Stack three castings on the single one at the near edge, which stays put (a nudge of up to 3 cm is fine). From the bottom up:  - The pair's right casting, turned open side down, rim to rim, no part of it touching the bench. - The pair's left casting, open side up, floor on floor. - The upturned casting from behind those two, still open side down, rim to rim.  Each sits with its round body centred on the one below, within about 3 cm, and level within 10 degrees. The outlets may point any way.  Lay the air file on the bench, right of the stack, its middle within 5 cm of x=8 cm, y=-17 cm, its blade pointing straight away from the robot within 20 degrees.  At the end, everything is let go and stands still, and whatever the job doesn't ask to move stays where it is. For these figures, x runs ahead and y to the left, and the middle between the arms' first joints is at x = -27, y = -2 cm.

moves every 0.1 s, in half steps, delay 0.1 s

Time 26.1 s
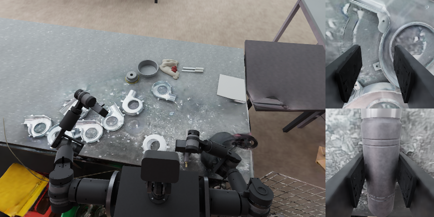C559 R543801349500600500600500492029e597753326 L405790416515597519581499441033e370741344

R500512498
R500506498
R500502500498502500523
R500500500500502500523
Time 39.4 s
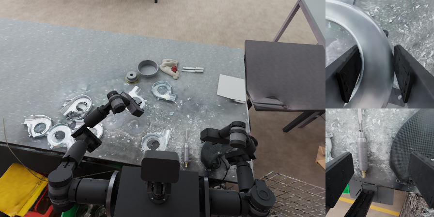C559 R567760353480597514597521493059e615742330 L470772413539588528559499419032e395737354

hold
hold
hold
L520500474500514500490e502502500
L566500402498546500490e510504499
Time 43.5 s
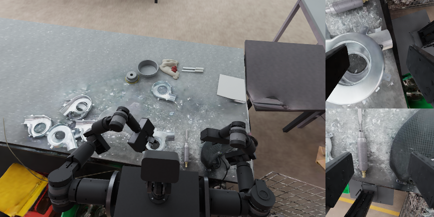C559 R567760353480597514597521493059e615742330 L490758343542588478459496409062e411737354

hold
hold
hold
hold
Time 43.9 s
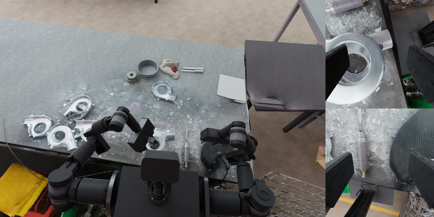C559 R567760353480597514597521493059e615742330 L490758343542588477459496409062e411737354

hold
hold
hold
hold
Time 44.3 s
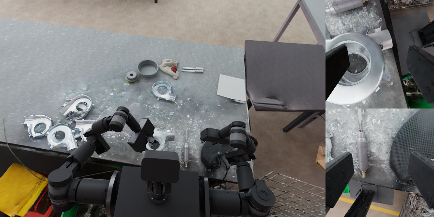C559 R567760353480597514597521493059e615742330 L490758343542588477459496409062e411737354

done
